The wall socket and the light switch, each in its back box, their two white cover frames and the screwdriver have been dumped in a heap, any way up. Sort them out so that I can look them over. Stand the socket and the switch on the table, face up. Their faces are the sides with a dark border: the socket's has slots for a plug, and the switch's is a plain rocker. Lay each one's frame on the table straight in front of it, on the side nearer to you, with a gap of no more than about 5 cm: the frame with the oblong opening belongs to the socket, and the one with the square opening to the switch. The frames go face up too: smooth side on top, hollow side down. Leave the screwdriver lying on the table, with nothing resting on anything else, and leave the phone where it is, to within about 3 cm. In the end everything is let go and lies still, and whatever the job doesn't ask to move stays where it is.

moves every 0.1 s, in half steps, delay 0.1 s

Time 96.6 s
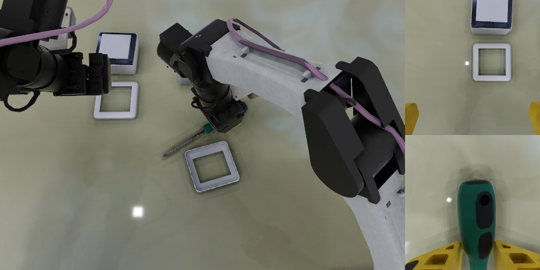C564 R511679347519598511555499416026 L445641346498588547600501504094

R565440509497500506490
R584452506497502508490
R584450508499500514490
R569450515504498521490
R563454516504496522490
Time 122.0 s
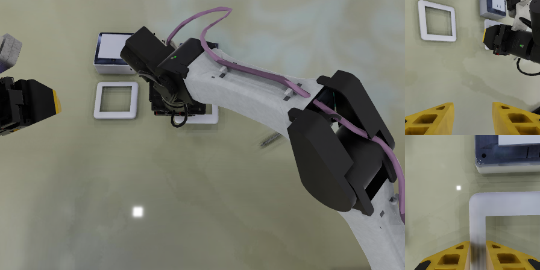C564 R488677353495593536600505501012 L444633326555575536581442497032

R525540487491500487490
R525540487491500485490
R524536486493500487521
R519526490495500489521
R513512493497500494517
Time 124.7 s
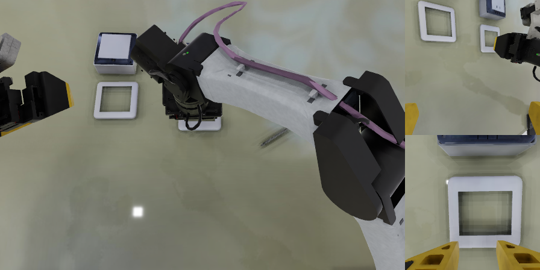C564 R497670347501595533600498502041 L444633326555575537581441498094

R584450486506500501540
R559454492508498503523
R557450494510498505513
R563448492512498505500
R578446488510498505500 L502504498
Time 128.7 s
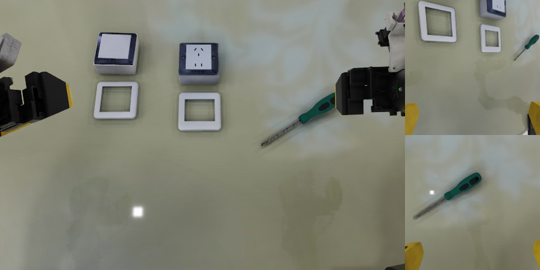C564 R568635333500590545600498504093 L444633326555575537581442497094

R500500504
R502500504
hold
hold
hold
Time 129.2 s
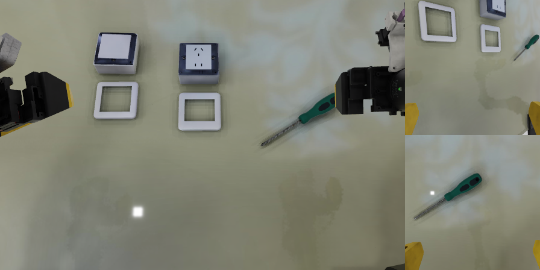C564 R568635334500589545600498504093 L444633326555575537581442497094

hold
hold
hold
hold
hold
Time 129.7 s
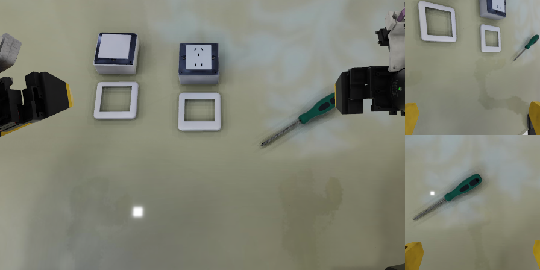C564 R568635334500589545600498504093 L444633326555575537581442497094

hold
hold
hold
hold
hold
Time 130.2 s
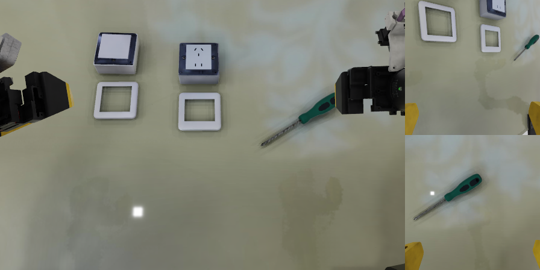C564 R568635334500589545600498504093 L444633326555575537581442497094

hold
hold
hold
hold
hold
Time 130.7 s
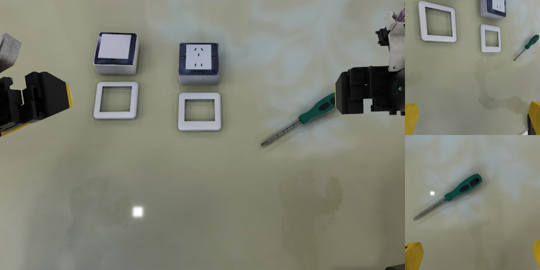C564 R568635334500589545600498504093 L444633326555575537581442497094

done
